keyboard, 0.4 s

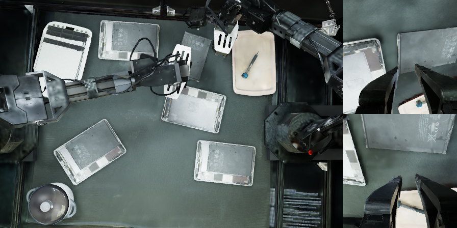R 191 764 263, -8 98 -20, 25 21 94, 18. L 81 777 186, 17 95 25, 23 -28 93, 23. Camera 840, 6 100 7, 100 -6 0

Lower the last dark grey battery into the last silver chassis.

R> a29 f9 w37 k1 e1 j3 L> d7 f12 w2 x1
